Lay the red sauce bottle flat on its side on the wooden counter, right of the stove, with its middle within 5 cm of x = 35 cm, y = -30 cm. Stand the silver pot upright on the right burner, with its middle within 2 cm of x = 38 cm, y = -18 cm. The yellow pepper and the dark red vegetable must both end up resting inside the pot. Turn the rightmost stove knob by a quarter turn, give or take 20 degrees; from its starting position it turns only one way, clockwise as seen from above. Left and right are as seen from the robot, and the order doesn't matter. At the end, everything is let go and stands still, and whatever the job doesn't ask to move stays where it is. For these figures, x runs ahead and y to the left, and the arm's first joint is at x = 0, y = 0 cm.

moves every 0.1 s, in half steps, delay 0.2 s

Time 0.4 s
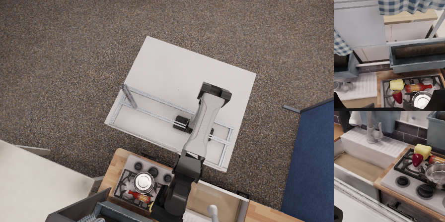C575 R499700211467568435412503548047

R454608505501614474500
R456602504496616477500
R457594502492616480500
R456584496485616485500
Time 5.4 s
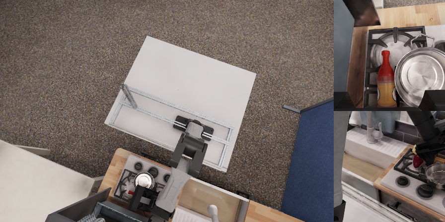C575 R476752211444582512535510593035

R492466486485502503500
R491434482478502506500
R483398505481484504500
R476362528485464505500
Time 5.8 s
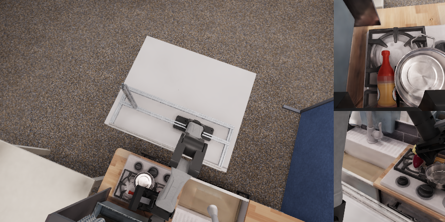C575 R476752211444582512535511593035

R459360574497434506505
R454388611511410504500
R447438637526388503500
R445472638532374504500
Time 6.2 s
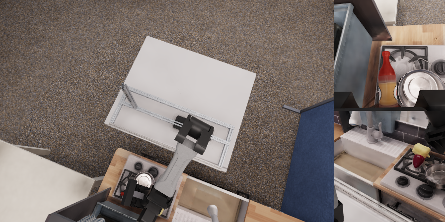C575 R470734216441581494520522595031

R438514621532364504500
R433542603530356504500
R425570571525356507500
R414592545519358510500
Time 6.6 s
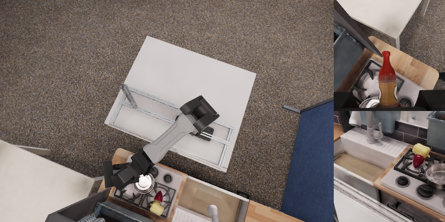C575 R455730240449583476473511596030

R415584508508376514500
R413564487498396522500
R434542475494426523500
R455536477494452519500
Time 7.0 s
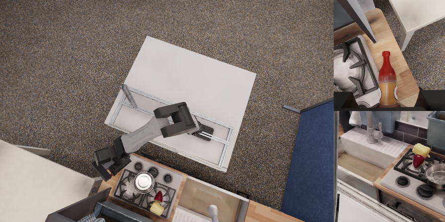C575 R445749252474588461424506565030

R472526485495472515500
R480520490496484511500
R489510496499490506500
R498506500
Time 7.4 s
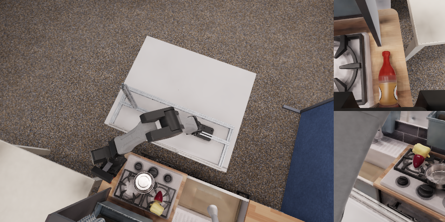C575 R438757249477585452411501545030

hold
hold
hold
hold
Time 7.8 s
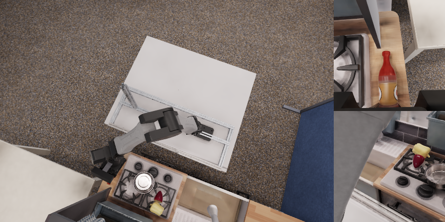C575 R437758249477584451409500543030

R500502502500498500525
R500502502500500500525
R500500500500500500516
hold
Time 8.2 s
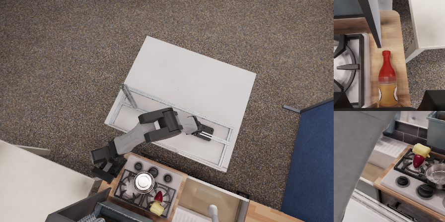C575 R438759249478584451409500542048

hold
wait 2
R498468498497500506500
R494438497496500511500
R503398496493512513500
